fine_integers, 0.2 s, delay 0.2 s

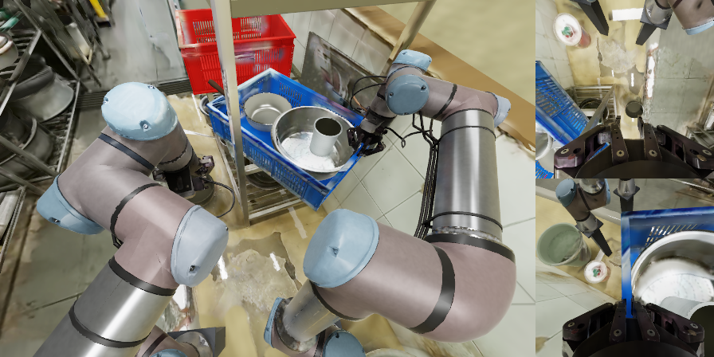R 549 -378 883, -18 12 -98, 75 66 -6, 10. L 441 152 960, 29 7 -95, -24 97 0, 36. Camera 133 -8 1432, 53 -8 -85, -8 -100 4
54858,-37789,88279,-12209,-26621,-456,1000,44117,15157,96036,-3438,28190,559,3642

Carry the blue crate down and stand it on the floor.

49482,-40673,88540,-12553,-26578,-472,22,44124,15152,96041,-3415,28189,566,3665
